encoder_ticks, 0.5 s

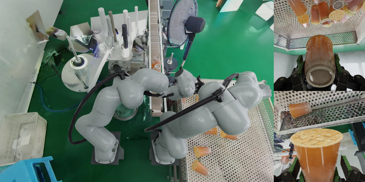R joints -79 12 16 -121 23 100 33, 284 -556 170, 18 62 -77, -96 28 0, 88. L joints -36 40 -35 -96 -51 162 -86, 294 -537 195, -20 -76 -62, 97 -26 0, 65. Camera -162 -27 1178, 45 1 -89, 1 -100 -1
1148,2190,2229,670,2312,3191,2423,88,1636,2501,1647,960,1462,3893,1065,65

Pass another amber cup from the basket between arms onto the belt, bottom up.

1114,2237,2195,718,2248,3196,2353,88,1673,2411,1677,869,1510,3843,1052,44
